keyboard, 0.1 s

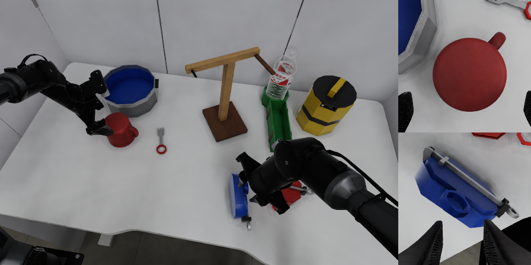R 119 578 203, -20 98 9, 59 19 -79, 34. L -277 603 427, 31 94 14, 45 -1 -89, 99. Camera 716, 0 85 53, 100 0 0

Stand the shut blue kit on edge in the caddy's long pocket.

R> s1 i1 q2 l1
